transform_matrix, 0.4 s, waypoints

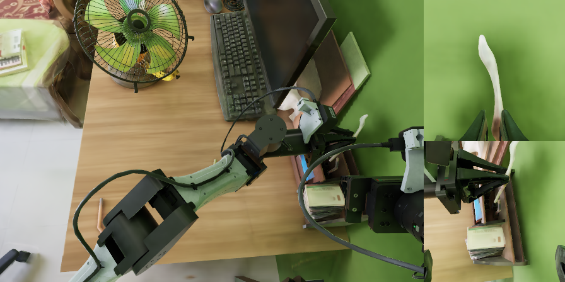R 189 -338 298, 62 -15 -77, -8 -99 13, 98. L 311 -376 202, -3 -99 15, -97 6 22, 13. Camera 95 -61 675, 43 -6 -90, -7 -100 3
right matrix: 0.782 -0.076 0.618 0.189 0.020 -0.989 -0.146 -0.338 0.622 0.127 -0.772 0.298; gripper: 0.098
left matrix: 0.227 -0.973 -0.025 0.311 0.144 0.059 -0.988 -0.376 0.963 0.221 0.153 0.202; gripper: 0.013

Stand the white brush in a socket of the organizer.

right matrix: 0.783 -0.076 0.618 0.189 0.019 -0.989 -0.146 -0.338 0.622 0.126 -0.773 0.298
left matrix: 0.202 -0.979 -0.010 0.311 0.168 0.045 -0.985 -0.375 0.965 0.198 0.173 0.186; gripper: 0.000
